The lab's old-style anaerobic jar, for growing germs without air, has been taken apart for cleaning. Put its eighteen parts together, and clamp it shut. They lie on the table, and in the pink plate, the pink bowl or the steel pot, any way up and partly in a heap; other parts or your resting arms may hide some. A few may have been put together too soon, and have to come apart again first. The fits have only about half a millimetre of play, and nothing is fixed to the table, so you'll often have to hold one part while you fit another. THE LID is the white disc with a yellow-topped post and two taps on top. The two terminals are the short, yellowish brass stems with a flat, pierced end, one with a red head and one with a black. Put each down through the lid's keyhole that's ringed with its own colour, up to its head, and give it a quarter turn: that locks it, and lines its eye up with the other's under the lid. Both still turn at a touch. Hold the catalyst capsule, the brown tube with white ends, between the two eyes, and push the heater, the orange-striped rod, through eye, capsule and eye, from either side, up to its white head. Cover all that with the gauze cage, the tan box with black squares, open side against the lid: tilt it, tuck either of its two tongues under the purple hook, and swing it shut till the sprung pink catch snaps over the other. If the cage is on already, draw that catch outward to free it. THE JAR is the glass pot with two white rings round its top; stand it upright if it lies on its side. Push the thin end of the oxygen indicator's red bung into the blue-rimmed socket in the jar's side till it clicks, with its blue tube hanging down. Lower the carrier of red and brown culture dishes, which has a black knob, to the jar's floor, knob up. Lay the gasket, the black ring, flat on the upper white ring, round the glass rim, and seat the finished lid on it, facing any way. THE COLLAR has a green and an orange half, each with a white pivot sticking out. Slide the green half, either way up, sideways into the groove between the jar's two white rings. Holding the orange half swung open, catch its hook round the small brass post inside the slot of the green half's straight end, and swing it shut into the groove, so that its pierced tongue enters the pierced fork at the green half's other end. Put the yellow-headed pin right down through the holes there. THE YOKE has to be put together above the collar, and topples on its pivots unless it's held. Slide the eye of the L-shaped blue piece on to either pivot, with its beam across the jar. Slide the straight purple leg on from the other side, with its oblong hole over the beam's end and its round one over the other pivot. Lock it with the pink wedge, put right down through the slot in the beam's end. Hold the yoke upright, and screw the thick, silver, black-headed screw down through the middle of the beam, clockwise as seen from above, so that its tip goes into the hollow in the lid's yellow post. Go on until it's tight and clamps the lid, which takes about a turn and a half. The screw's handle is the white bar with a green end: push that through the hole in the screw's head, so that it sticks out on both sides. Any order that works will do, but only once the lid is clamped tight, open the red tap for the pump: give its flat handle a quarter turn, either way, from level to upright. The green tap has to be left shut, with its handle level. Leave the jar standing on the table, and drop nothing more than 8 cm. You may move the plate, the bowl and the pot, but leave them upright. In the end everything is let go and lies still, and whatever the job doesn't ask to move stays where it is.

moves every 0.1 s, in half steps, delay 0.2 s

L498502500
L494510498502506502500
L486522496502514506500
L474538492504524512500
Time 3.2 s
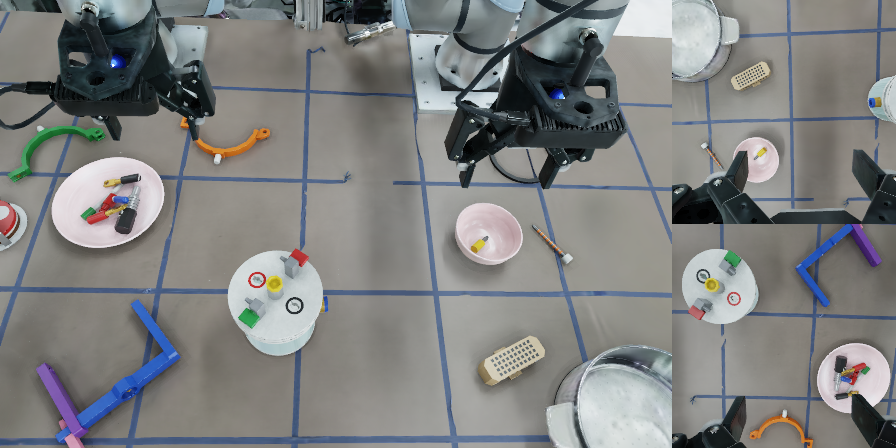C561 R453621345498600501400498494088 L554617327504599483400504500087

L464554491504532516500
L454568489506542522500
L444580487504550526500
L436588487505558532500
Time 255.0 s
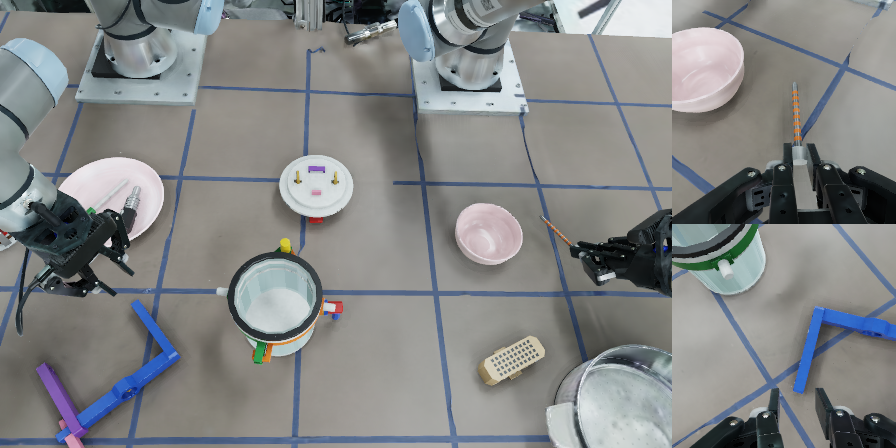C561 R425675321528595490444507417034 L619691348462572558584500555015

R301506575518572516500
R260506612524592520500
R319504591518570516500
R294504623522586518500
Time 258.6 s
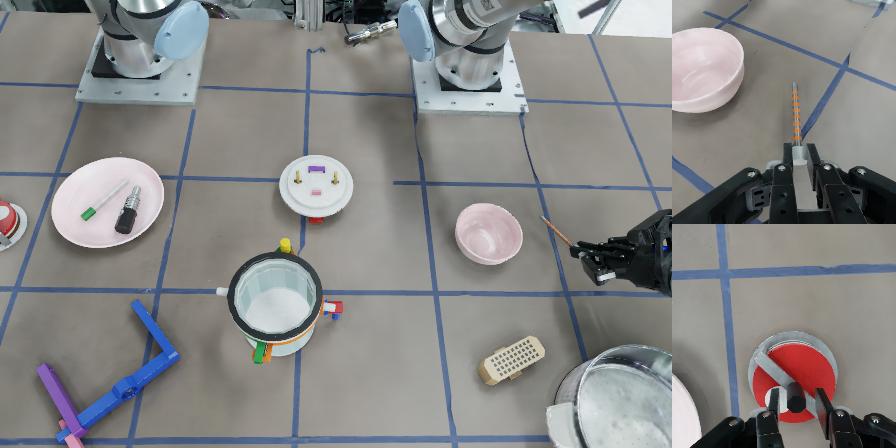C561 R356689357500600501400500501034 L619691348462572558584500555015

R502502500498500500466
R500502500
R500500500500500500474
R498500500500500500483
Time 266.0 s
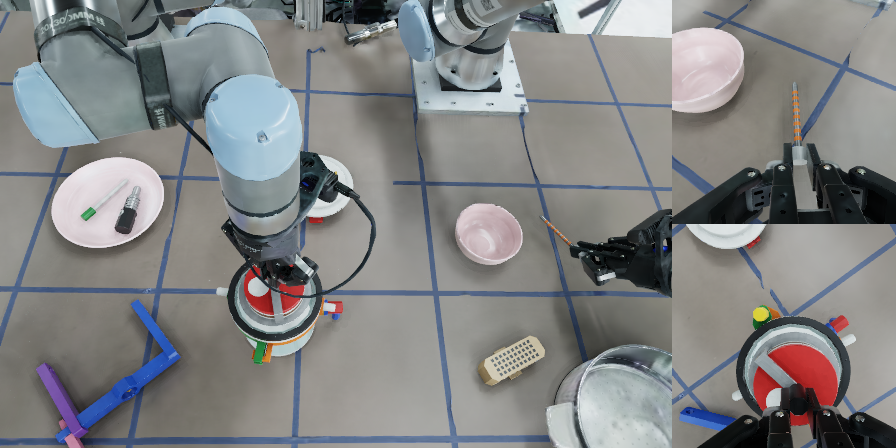C561 R487658316499600500583501444017 L619691348462572558584500555015

R500536500
R498540500
R498544500
R498544500
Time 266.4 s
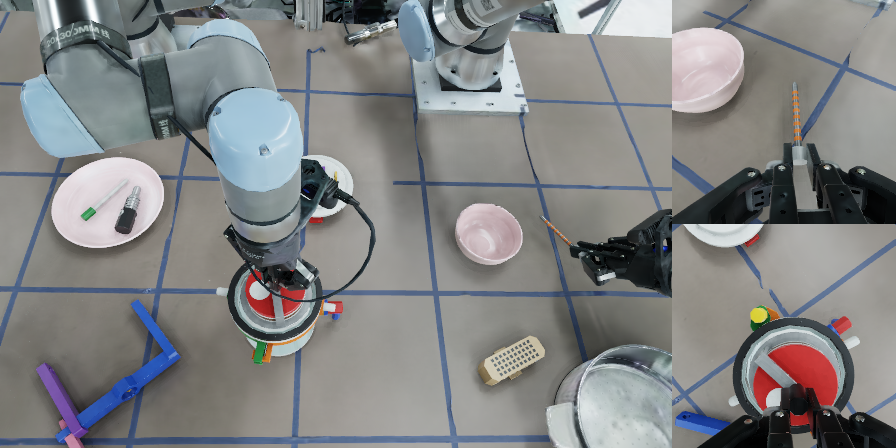C561 R487661316499600501583501444017 L619691348462572558584500555015

R498546500
R498548500
R498548500
R498542500
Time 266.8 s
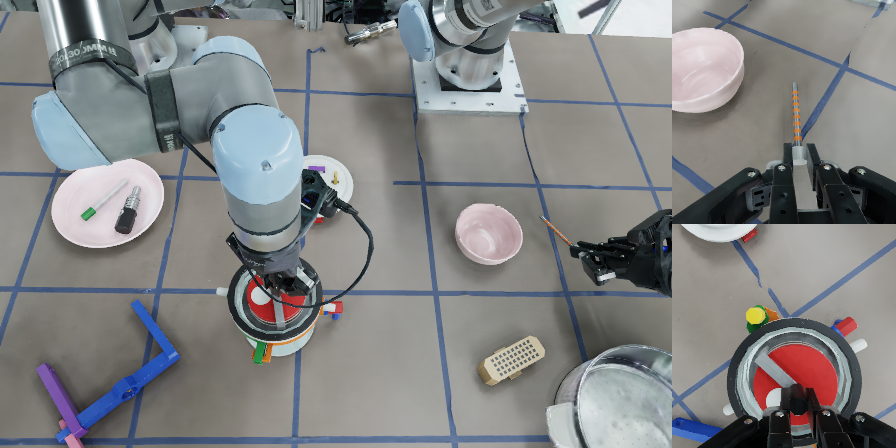C561 R487666316499600501583501444017 L619691348462572558584500555015

R498542500
R498544500
R498546500
R498540500
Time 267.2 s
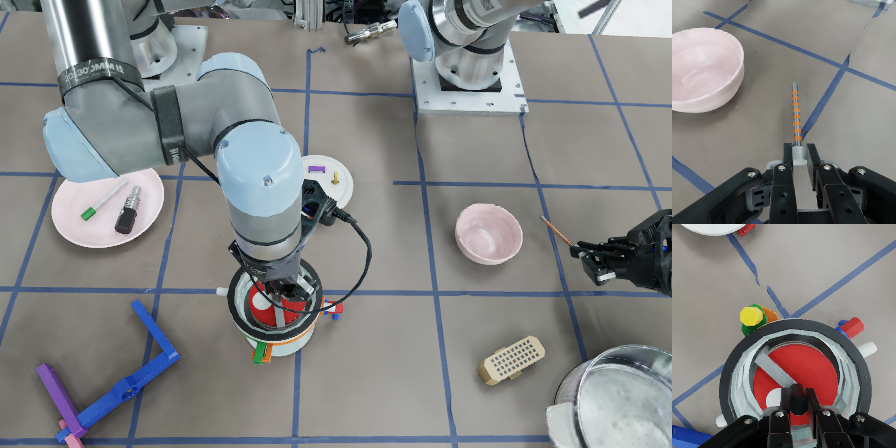C561 R487671316499600501583501444017 L619691348462572558584500555015

R498542502
R498542502
R498546502
R498540500
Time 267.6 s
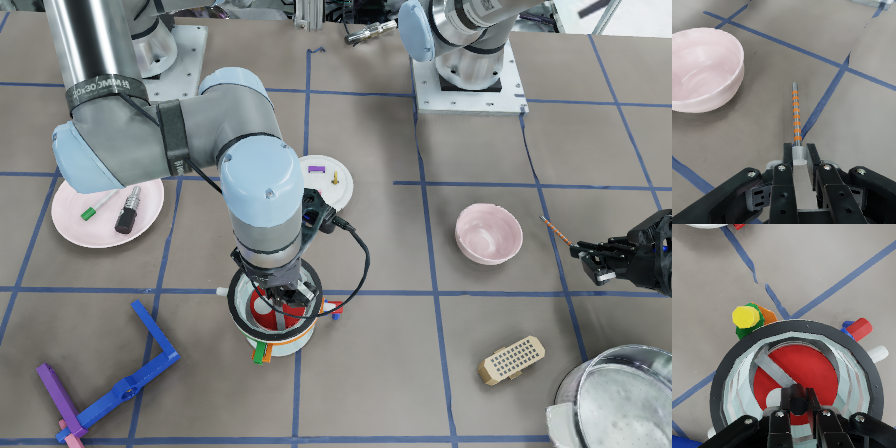C561 R487676316499600501583501444017 L619691348462572558584500555015

R498542500
R498542500
R496544500
R496544500
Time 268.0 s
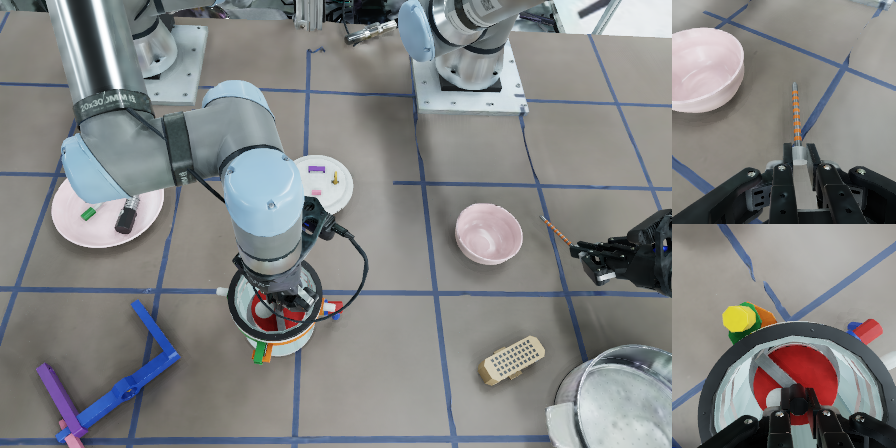C561 R487681316499600501583501444017 L619691348462572558584500555015

R496542500
R498536500
R498528500
R498518500
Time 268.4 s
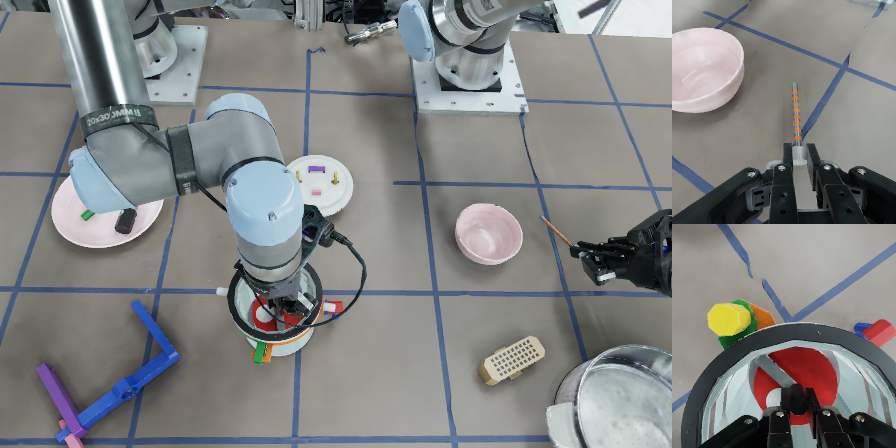C561 R487686316499600501583501444017 L619691348462572558584500555015

R498512502
R498506502
R498504502
R498502500500500500514
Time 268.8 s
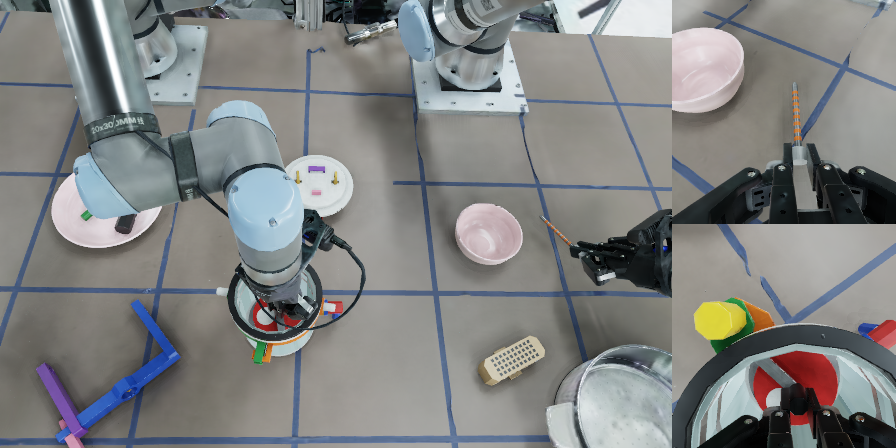C561 R487688316499600501583501444017 L619691348462572558584500555015

R498502500500500500507
R498500500500500500507
R498500500500500500507
R498500500500500500507
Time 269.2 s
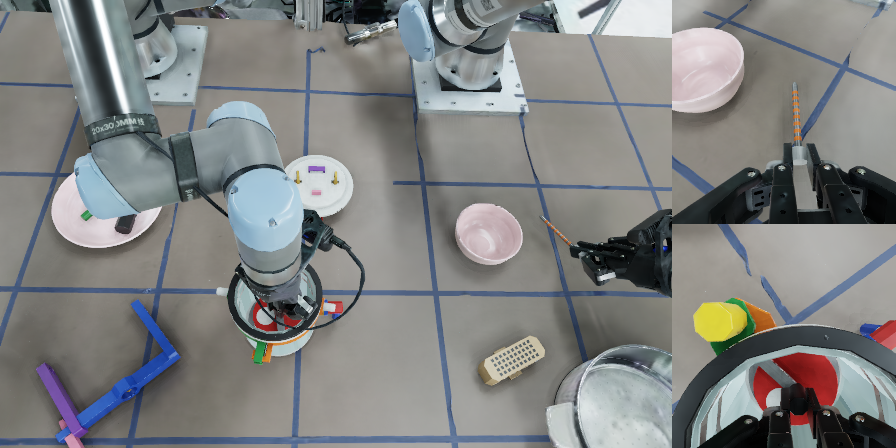C561 R487689316499600501583501444017 L619691348462572558584500555015

hold
R500486500
R502474500
R502474500
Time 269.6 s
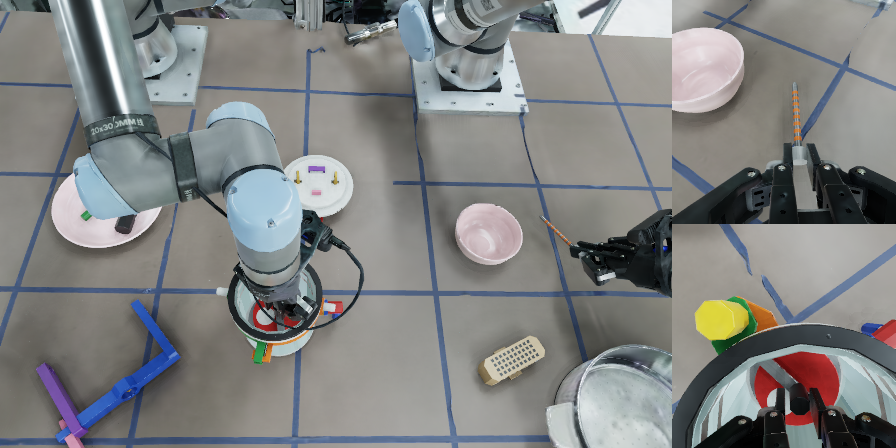C561 R487689316499600501583501444024 L619691348462572558584500555015

R502464498
R502458498
R502454498
R502460498
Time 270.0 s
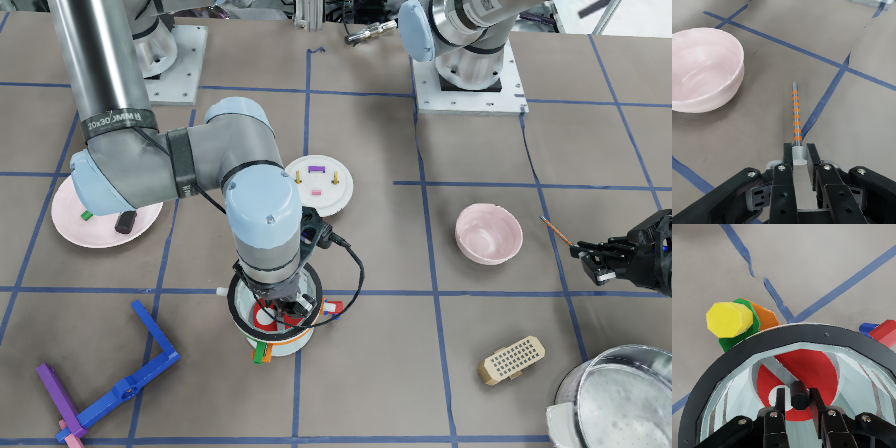C561 R487687316499600501583501444024 L619691348462572558584500555015

R502458498
R502456498
R502452498
R502460498
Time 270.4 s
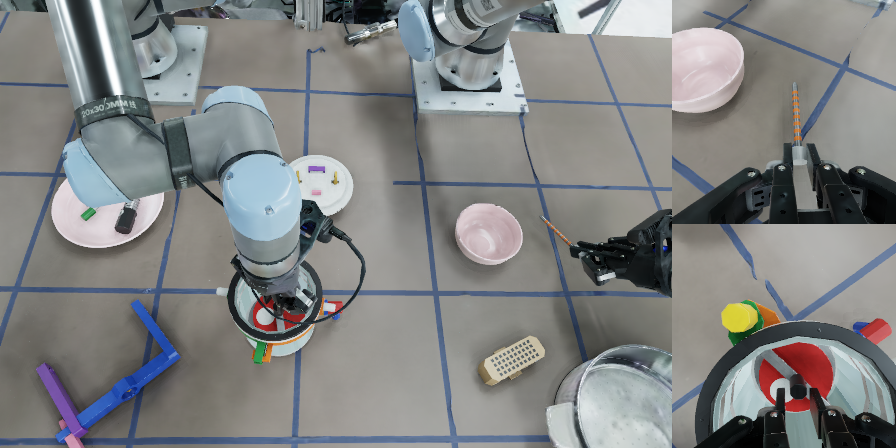C561 R487682316499600501583501444024 L619691348462572558584500555015

R502458498
R502456500
R502452500
R502458500
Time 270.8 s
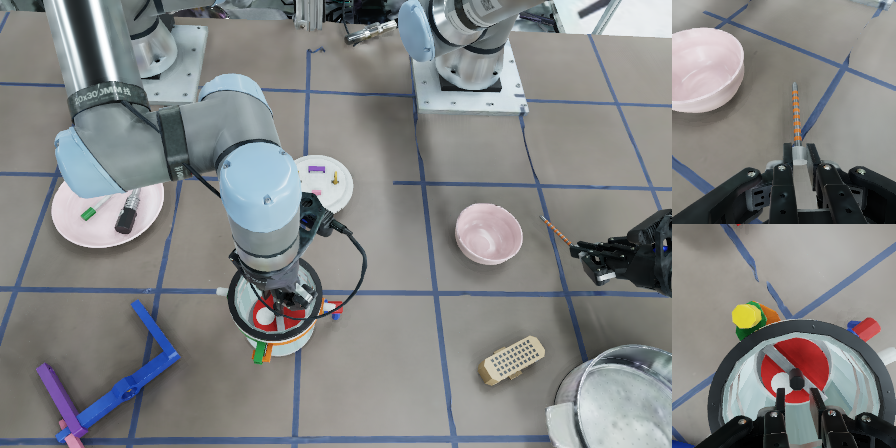C561 R487678316499600501583501444024 L619691348462572558584500555015

R502456500
R502454498
R504464498
R504472498
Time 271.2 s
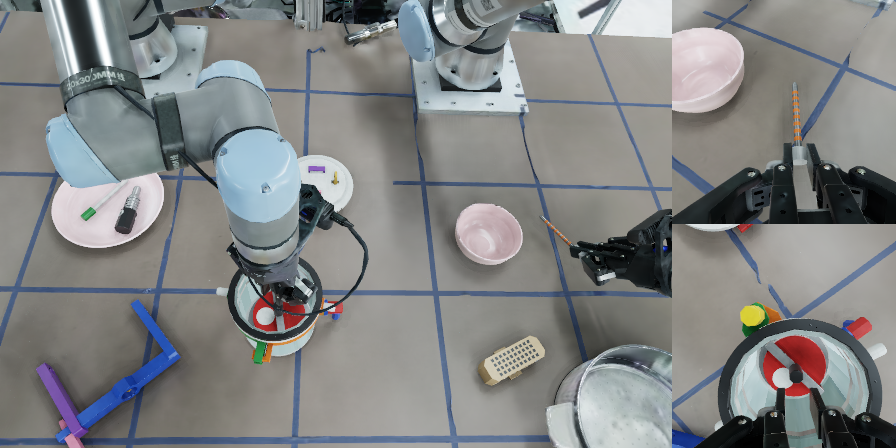C561 R487673316499600501583501444024 L619691348462572558584500555015

R504482500
R504488500
R502492500
R502494500
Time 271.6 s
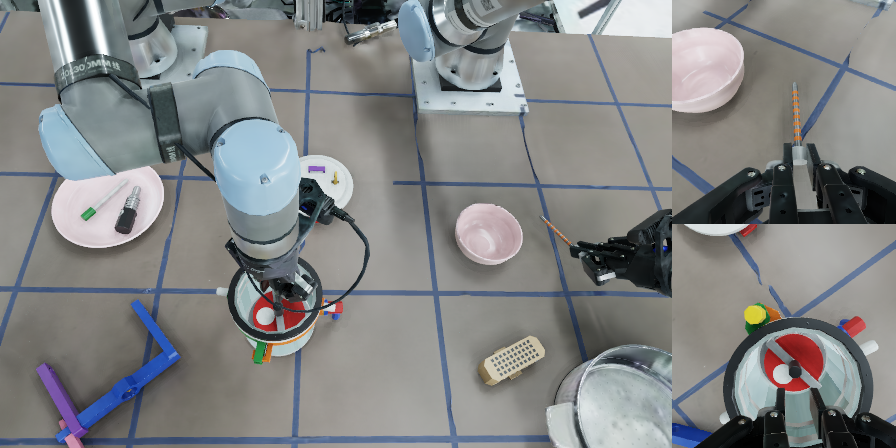C561 R487670316499600501583501444024 L619691348462572558584500555015

R502496500
hold
hold
hold
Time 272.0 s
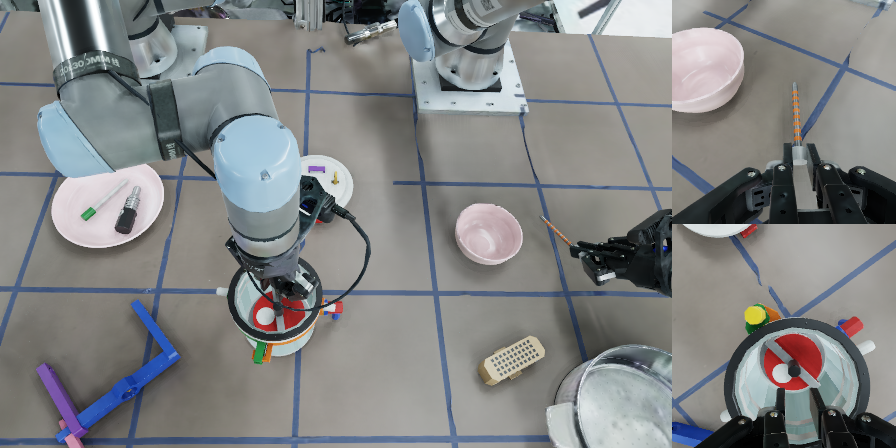C561 R487669316499600501583501444024 L619691348462572558584500555015

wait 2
R482496490506502500500
R446484471516506496500
R407472453526512492500
R395470452530512492500
R415476461524510492500
R442484475516508494500
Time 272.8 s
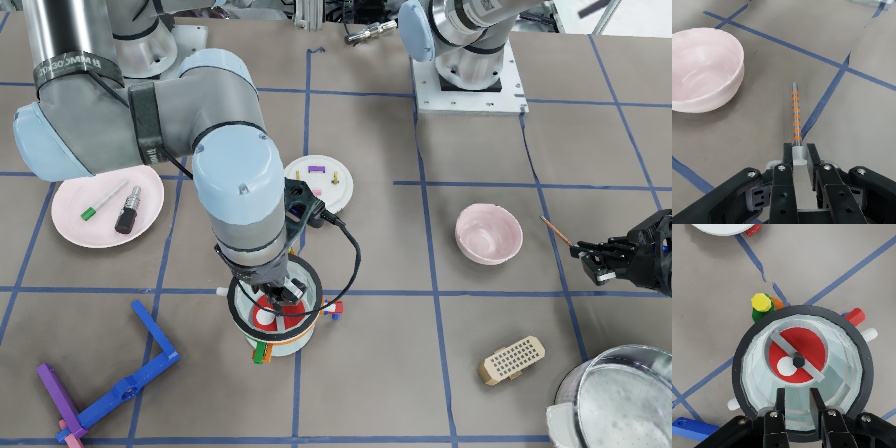C561 R482667313501600506582503443024 L619691348462572558584500555015

R468492487508504496500
R482498494
R490500496
R494502498
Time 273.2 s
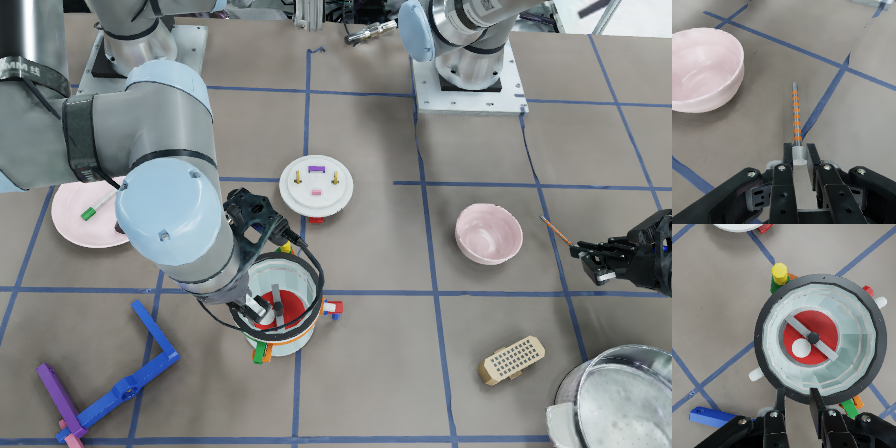C561 R474664310504599513580505440024 L619691348462572558584500555015

R496502498
hold
hold
hold
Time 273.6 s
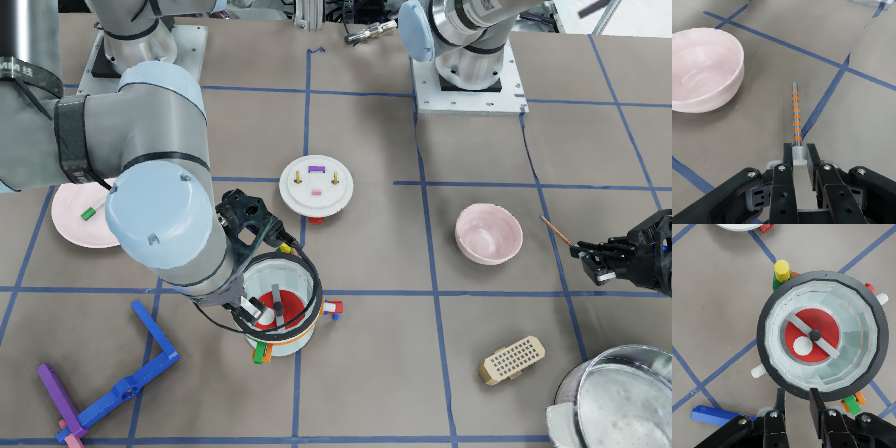C561 R473664309504599514580505440024 L619691348462572558584500555015

hold
R492502498502502500500
R468508487510504496500
R428514473520510492500
R379522458530516484500
R329526447540524473500
R285526441547532463500
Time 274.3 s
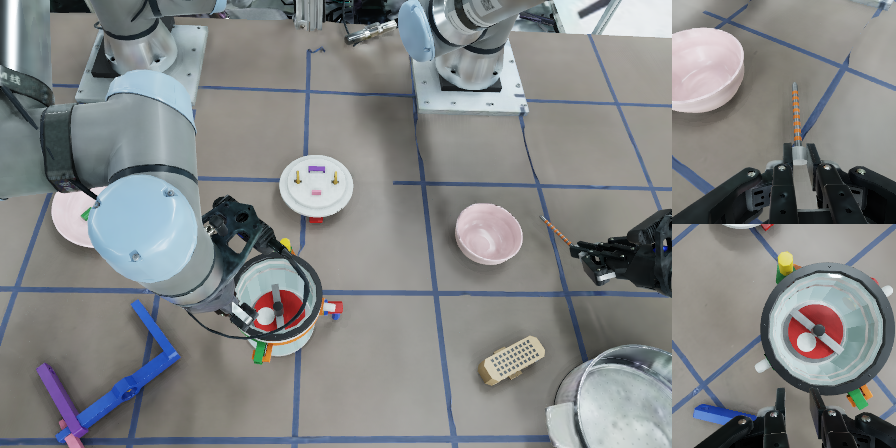C561 R469665308506598517579506439024 L619691348462572558584500555015

R249522442551542455500
R297516457539534461500
R279508462537540455500
R263502468535546449500
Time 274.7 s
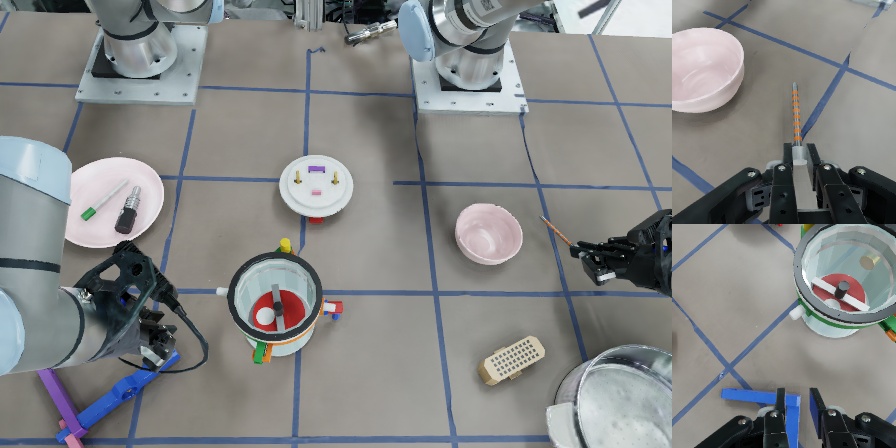C561 R446668301522592533572508431024 L619691348462572558584500555015

R238496474535552443500
R290494481527544454500
R284490487523546452500
R290486493517548454500
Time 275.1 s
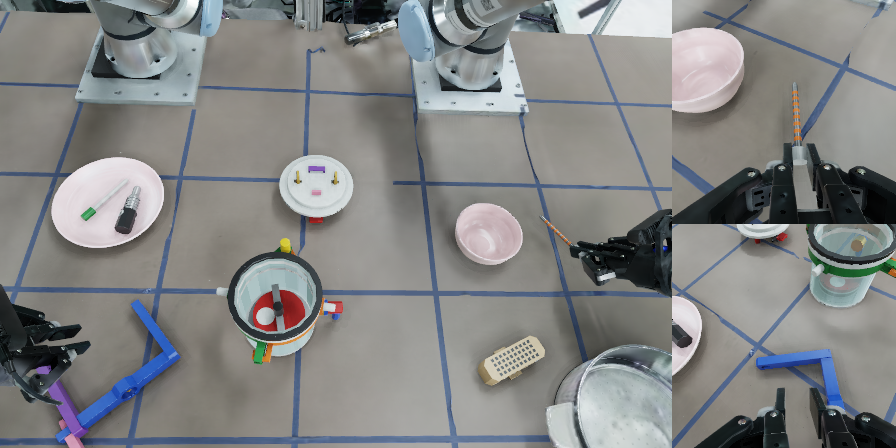C561 R418669297545579541560507420024 L619691348462572558584500555015

R292484499515548454500
R310482503511546458500
R350486504507536468500
R400490504506524478500
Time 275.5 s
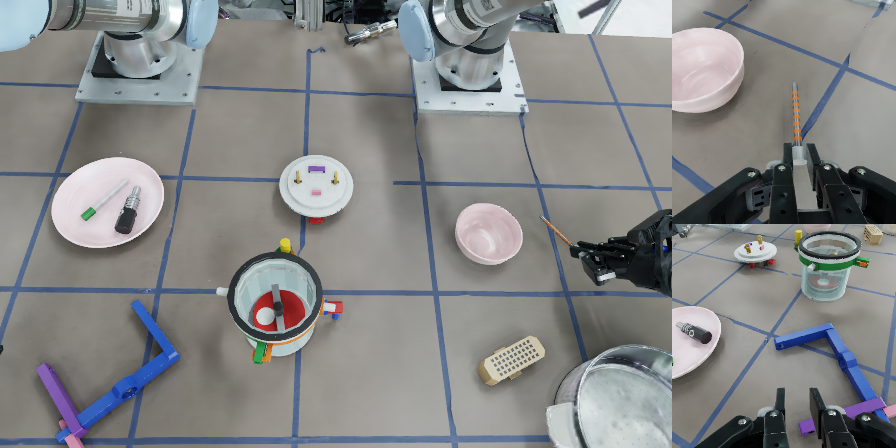C561 R393668296567565536544504411024 L619691348462572558584500555015

R442494503502514488500
R470496500502508494500
R486498500
R494498500
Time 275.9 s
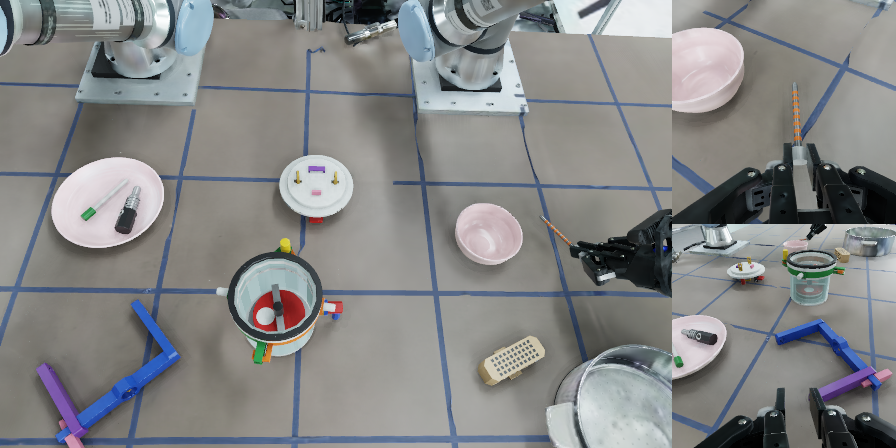C561 R379667296578556529534502406024 L619691348462572558584500555015

hold
hold
hold
R466546501502508492500
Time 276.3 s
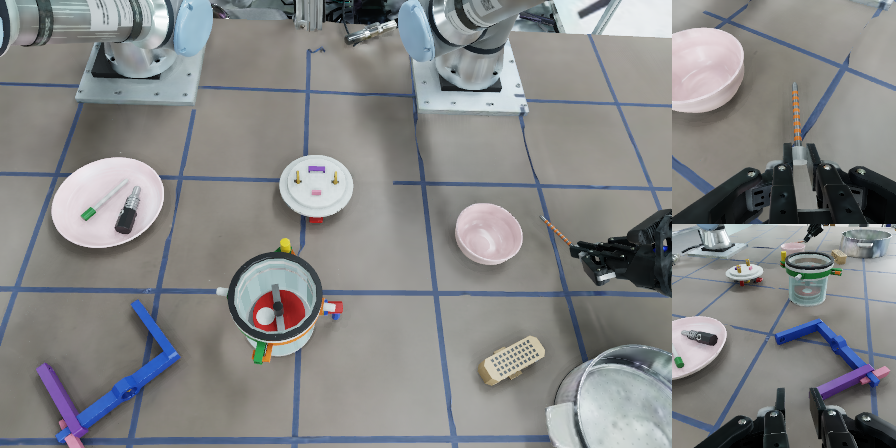C561 R378666296578555528532502405024 L619691348462572558584500555015

R400634506502524480500
R370680512502532474500
R384660514502530476500
R418618513502522484500
R454568511500512490500
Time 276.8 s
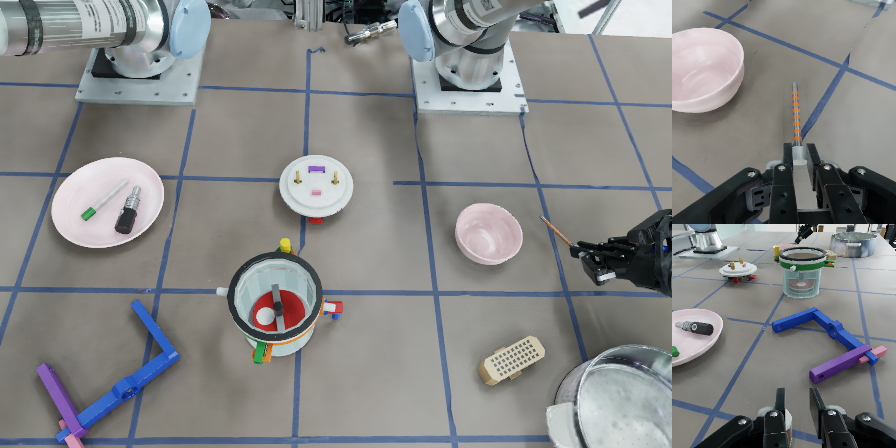C561 R369677296583550523526501403024 L619691348462572558584500555015

R478536506500506496500
R490518502
R496510502
R500504500
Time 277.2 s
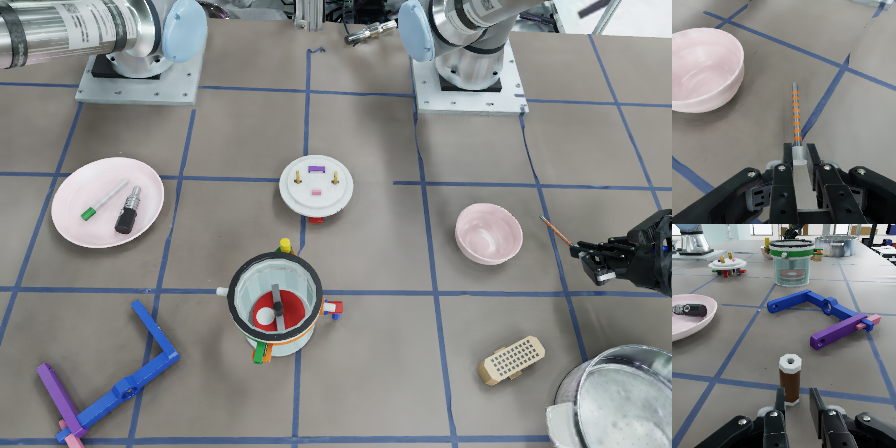C561 R361688298587546517518500402024 L619691348462572558584500555015

hold
hold
hold
hold
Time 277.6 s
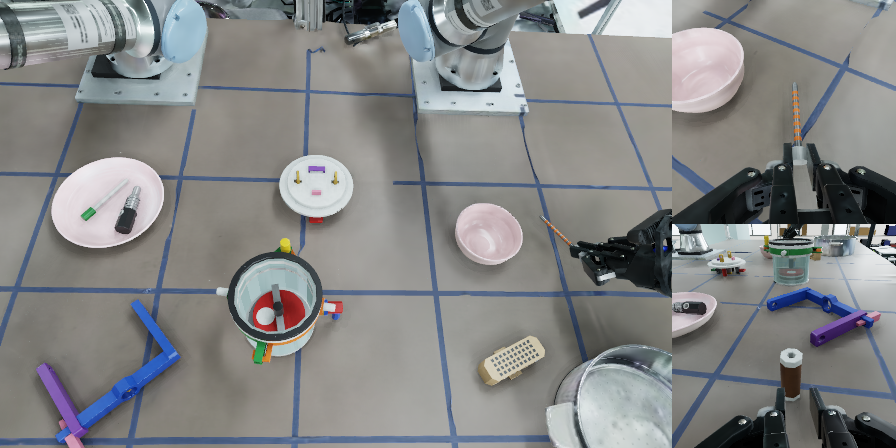C561 R361689298588545516518500402024 L619691348462572558584500555015

hold
hold
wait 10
R506504504500506500519
R512508508500512500519
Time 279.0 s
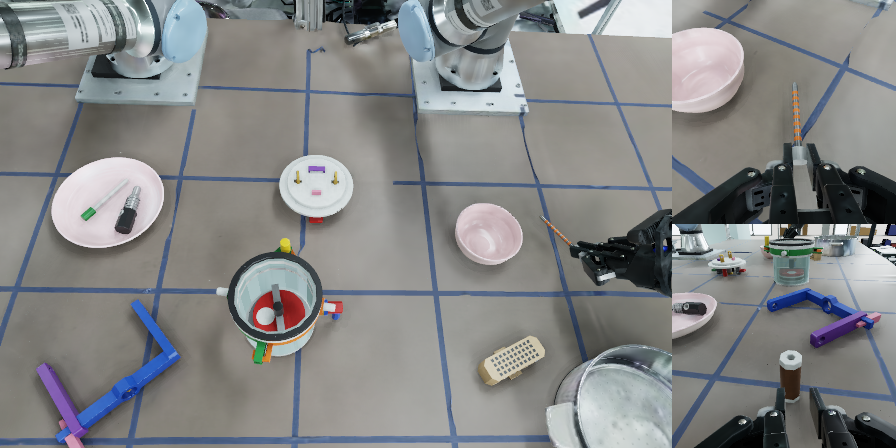C561 R361689298588546516518500402024 L619691348462572558584500555015

R522512514500520500519
R528516518500524500519
R526514516500522500512
R530516514500518500500
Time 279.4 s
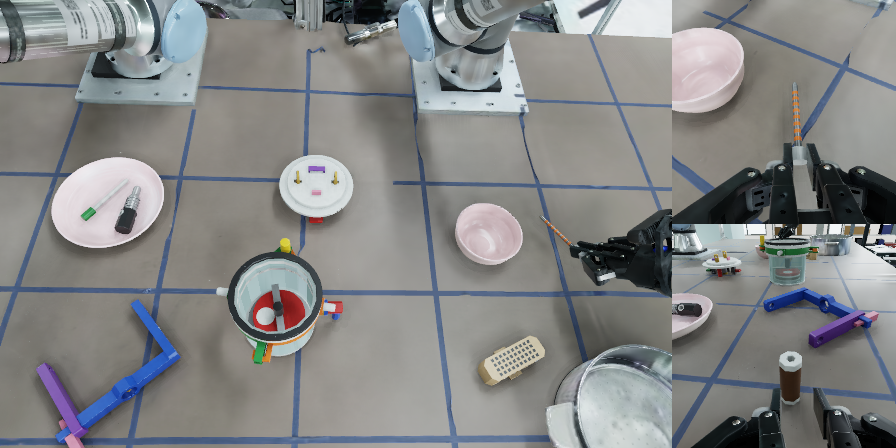C561 R362689298588546513514500401037 L619691348462572558584500555015

R534518511500514500500
R532516509502510500500
R534518507502508500500
R536518505
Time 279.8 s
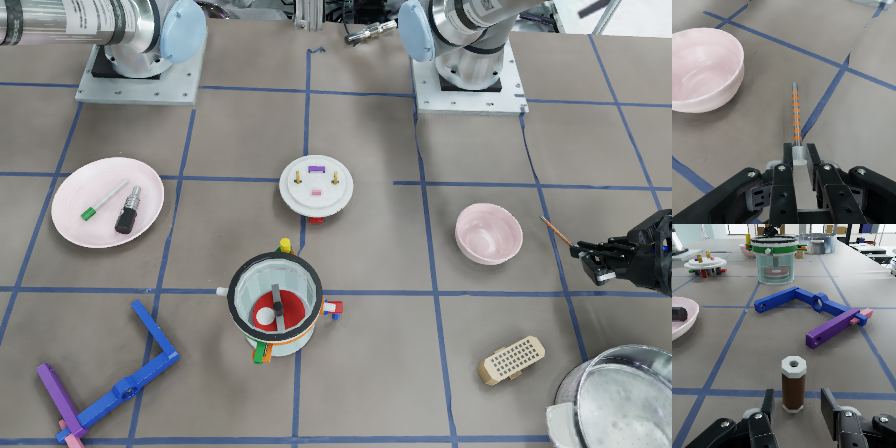C561 R366691300589546506506500400043 L619691348462572558584500555015

R534516503
R530516502
R526514502
R520510502
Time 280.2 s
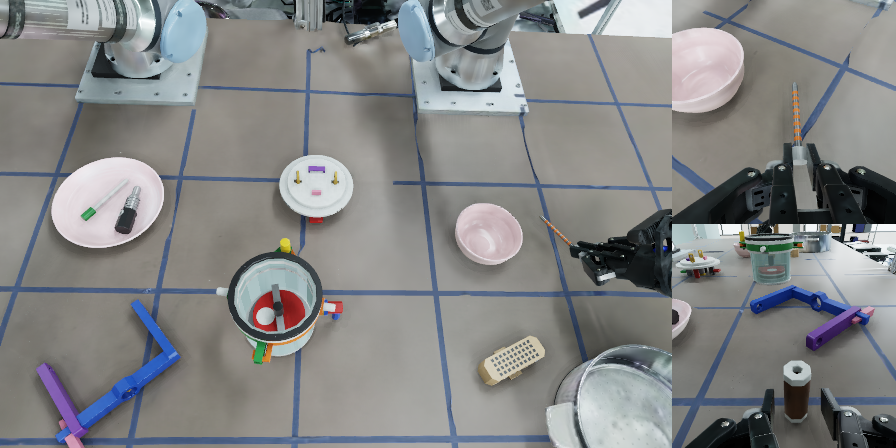C561 R369693300589546504504501400043 L619691348462572558584500555015

R514508502
R508504502500500498460
R506502500500500498460
R504502500500500498460
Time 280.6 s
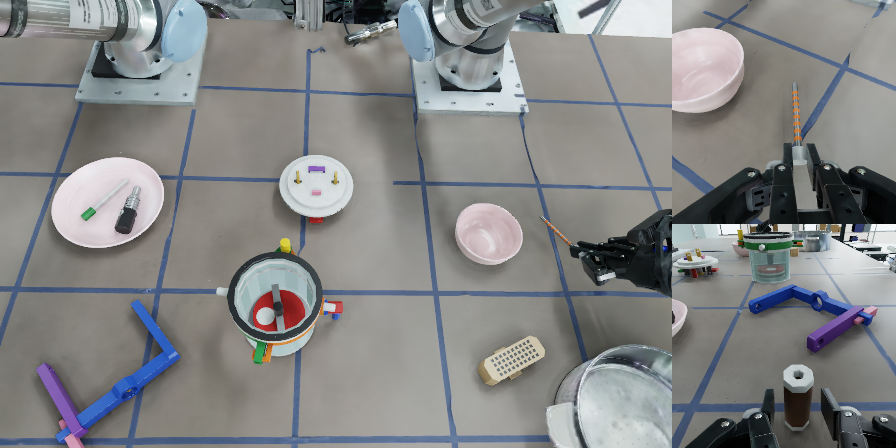C561 R372694301589546503503501400043 L619691348462572558584500555015

R504502500
R502502500500500500464
R502504502500500500477
R500492502500500500477
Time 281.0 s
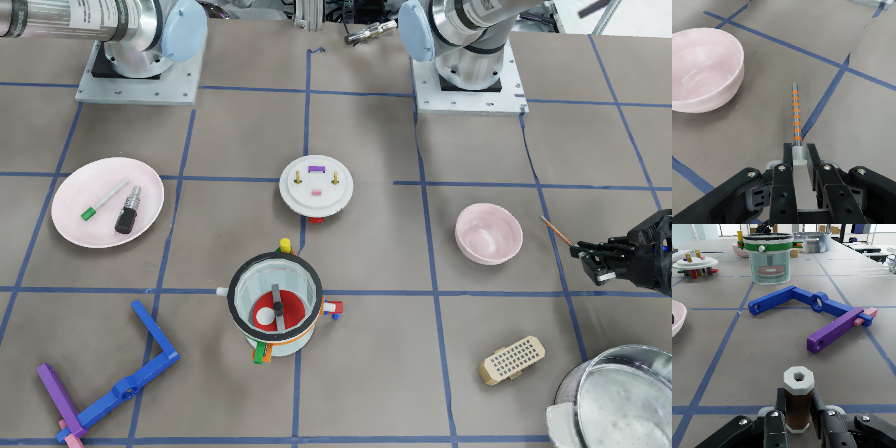C561 R372694300589545503503501400023 L619691348462572558584500555015

R500482502500500500477
R498470502
R498458500
R498458498
R496456498
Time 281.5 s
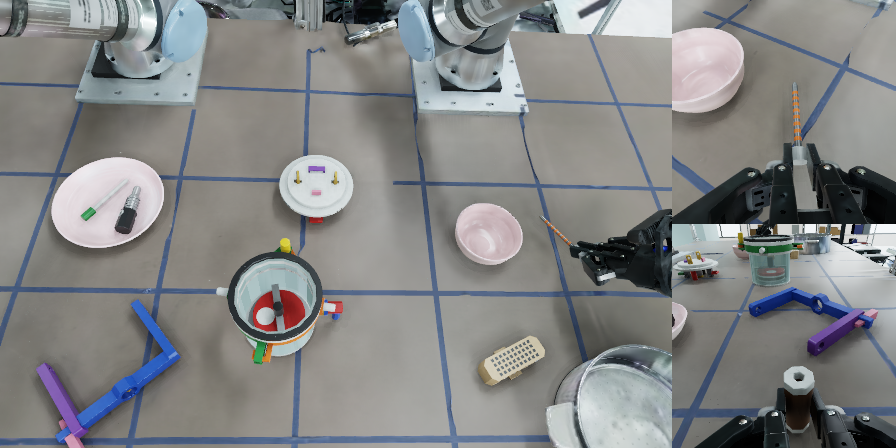C561 R373693301589545503503501400023 L619691348462572558584500555015

R496456498
R496464498
R496472498
R496482498
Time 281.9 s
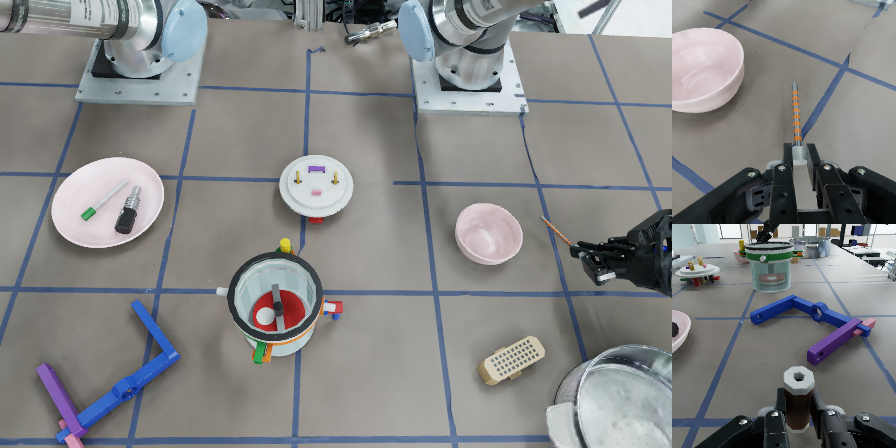C561 R373689301589545503503501400023 L619691348462572558584500555015

R496488498
R496492498
R498494498
R498496500
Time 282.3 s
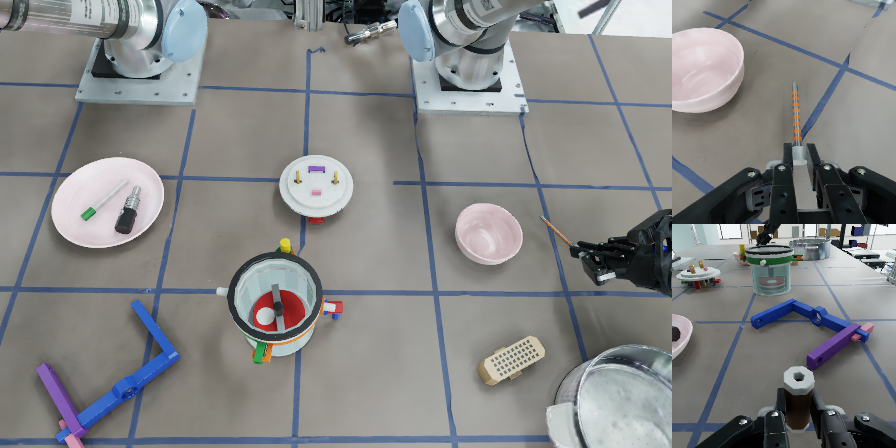C561 R373687301589545503503501400023 L619691348462572558584500555015

hold
hold
hold
hold
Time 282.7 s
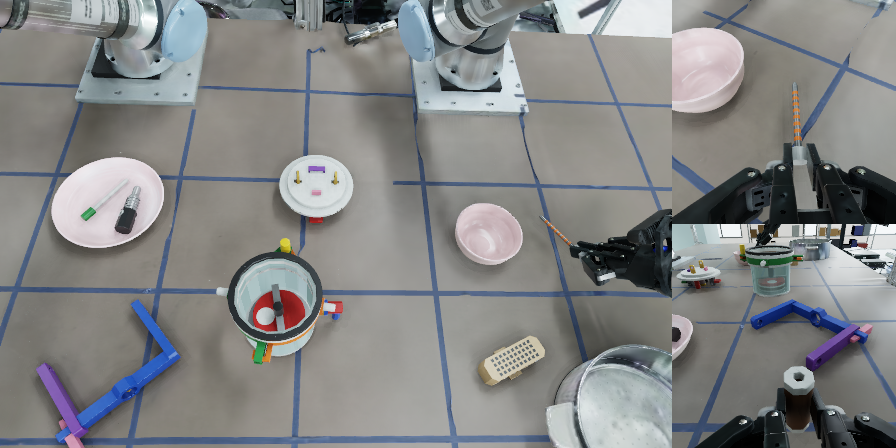C561 R372686301589545503503500400023 L619691348462572558584500555015

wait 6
R506500500498496502490
R524498502490490504490
R554494505478480506490
R590490511464468511490
R626486520448454513490
R661484531434440515490
R689482545420428517490
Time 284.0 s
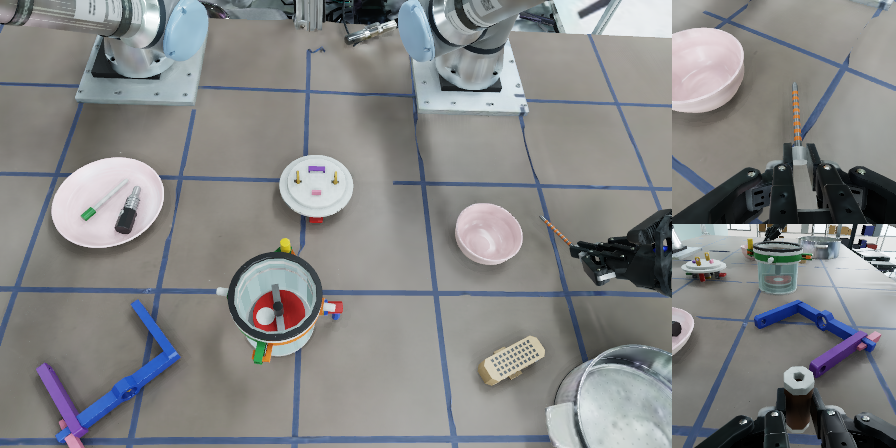C561 R378686301588548506510493401023 L619691348462572558584500555015

R713482561410416517490
R729482580402406518490
R740482600396398516490
R683486583420420511490
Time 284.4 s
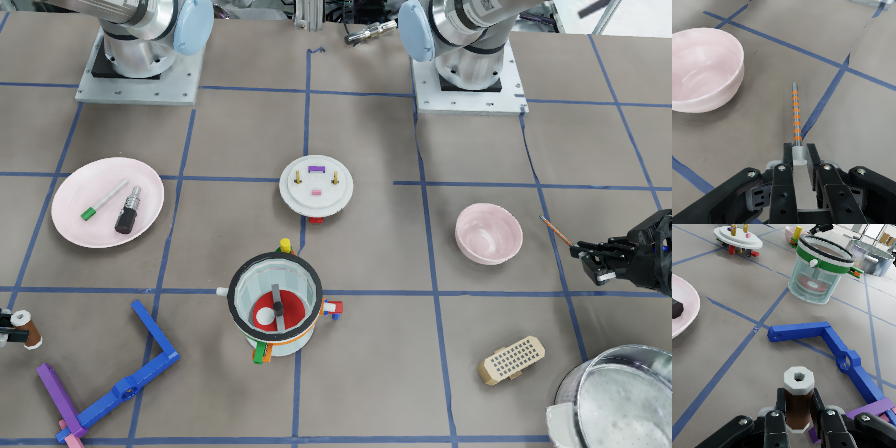C561 R399684306581557513538466414023 L619691348462572558584500555015

R684488597418414509490
R684490611416410509490
R694492633410400509490
R696492651404392508490
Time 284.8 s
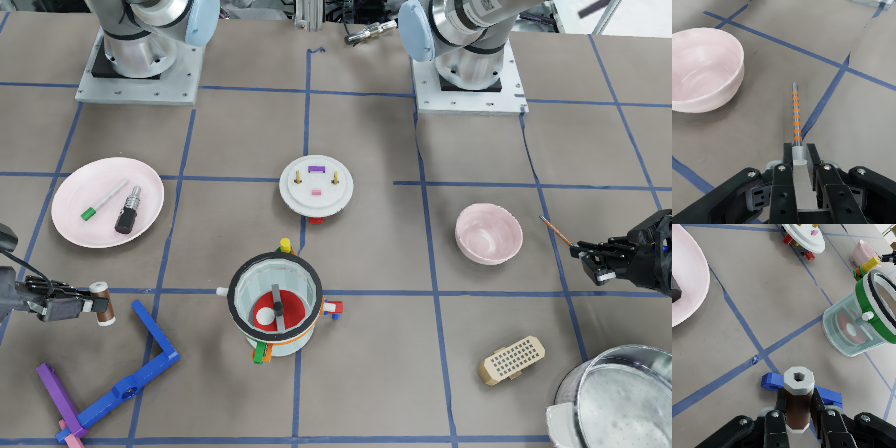C561 R424682317572567519566443451023 L619691348462572558584500555015

R689494663406390506490
R673496667410392505490
R653498664416398503490
R628498654426406503490
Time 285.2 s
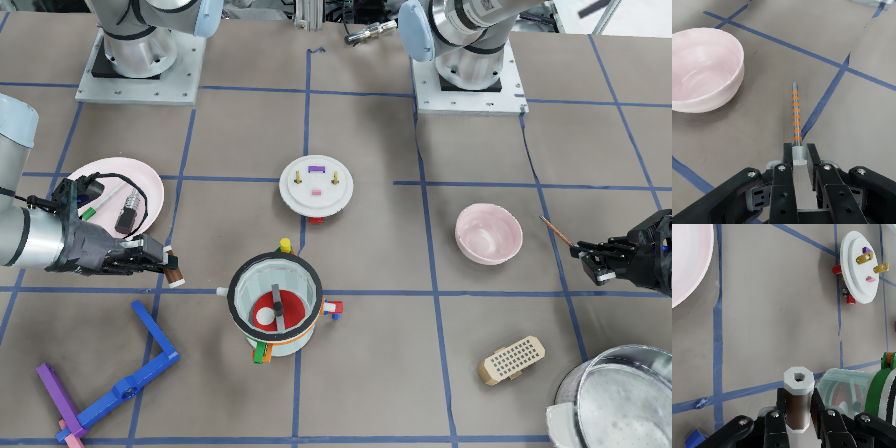C561 R447681333561577519578437507023 L619691348462572558584500555015

R604500636436418503490
R580500613448434503490
R557500583462452501490
R535500553476470500490
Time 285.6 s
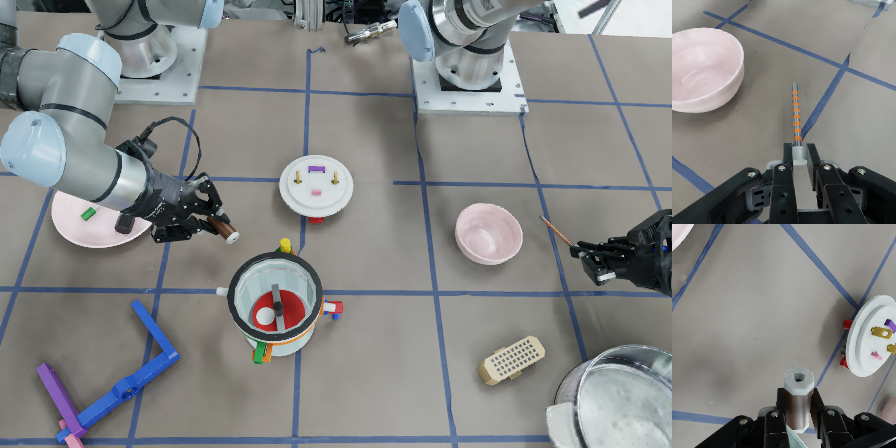C561 R463681352552584516566448554023 L619691348462572558584500555015

R521500532486482500490
R510500516494490500490
R506500508496494500490
R504498504
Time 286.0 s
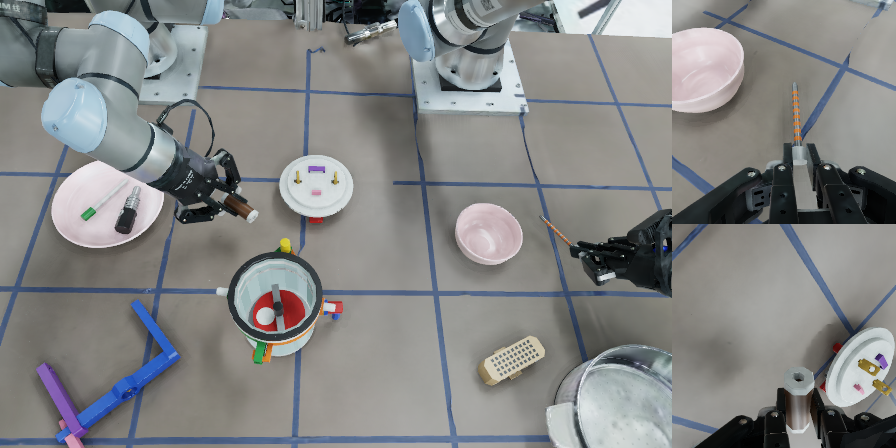C561 R468681360550586514557456570023 L619691348462572558584500555015

hold
hold
R516500506494492500490
R554502521478472500490
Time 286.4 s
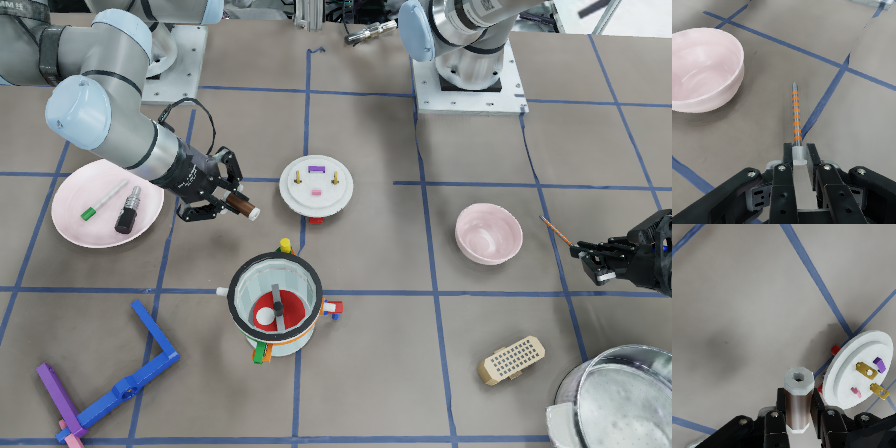C561 R469681360550586514555457571023 L619691348462572558584500555015

R605502548458446501490
R653498578438420499490
R682492605424402497490
R684486617422400495490
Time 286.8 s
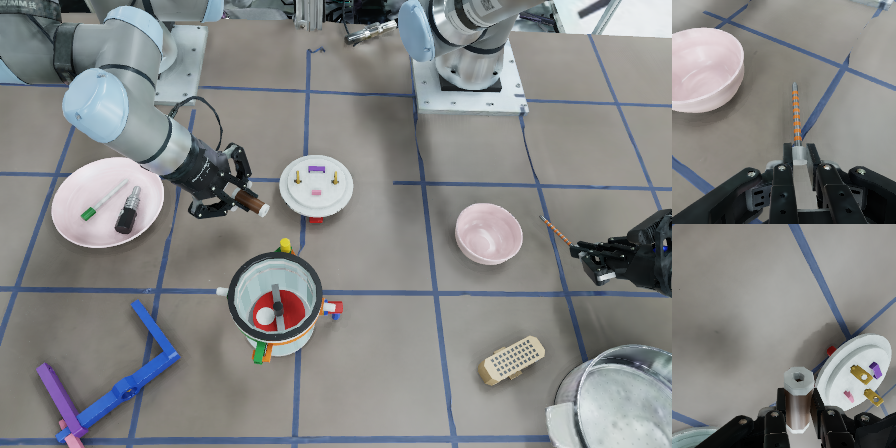C561 R475681363548587512547463580023 L619691348462572558584500555015

R654486606434416495490
R605488578454440497490
R563492549472464496490
R532496525486482498490
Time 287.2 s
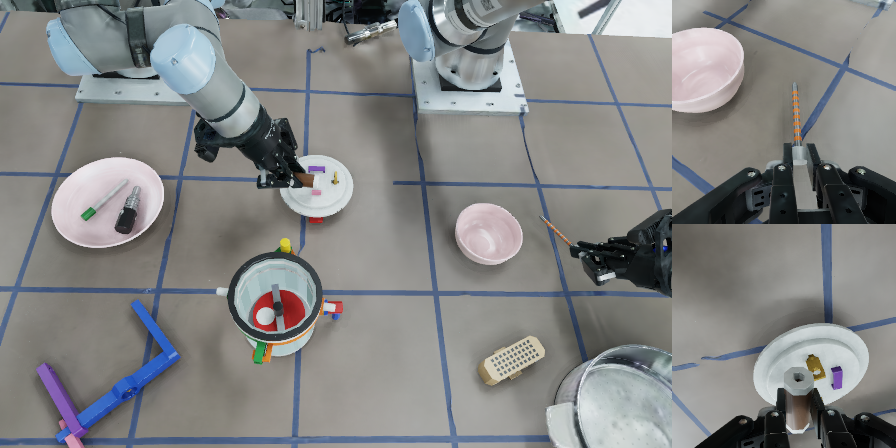C561 R496680375546589503511491599023 L619691348462572558584500555015

R514498512494492498490
R506500504
hold
hold
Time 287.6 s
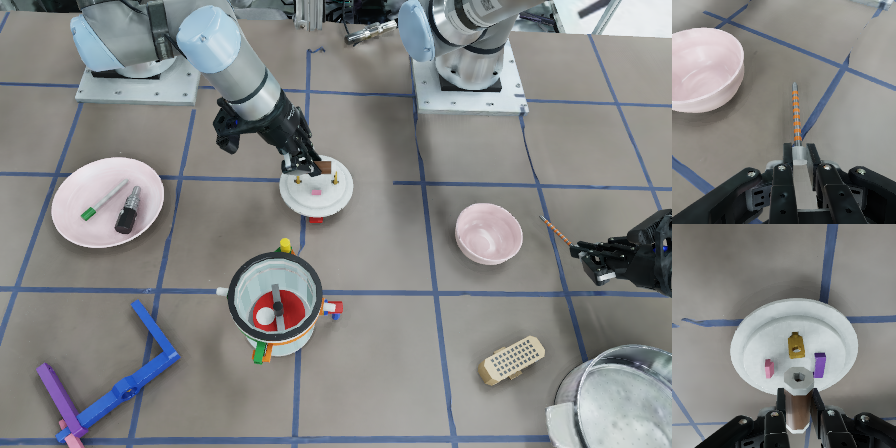C561 R501680380547588501500499600023 L619691348462572558584500555015

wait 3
L476474506498490498490
L418418527494468492490
L361370552490448488490
L345360560490442488490
